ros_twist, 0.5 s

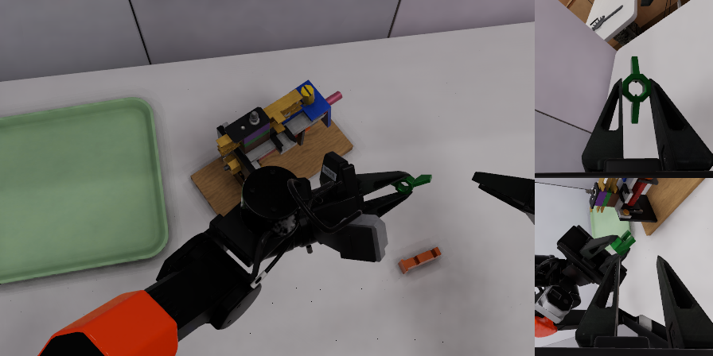R 276 -224 257, 61 66 -44, -7 -52 -85, 28. L 306 -138 224, 24 -97 -10, -71 -11 -69, 19. Camera 71 47 912, 36 -5 -93, -14 -99 0

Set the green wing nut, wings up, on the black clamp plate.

right_twist: {linear: {x: 0.002, y: 0.009, z: 0.004}, angular: {x: 0.38, y: 0.60, z: -0.05}}
right_gripper: {position: 0.027}
left_twist: {linear: {x: -0.001, y: -0.001, z: 0.000}, angular: {x: 0.00, y: 0.00, z: 0.00}}
left_gripper: {position: 0.000}
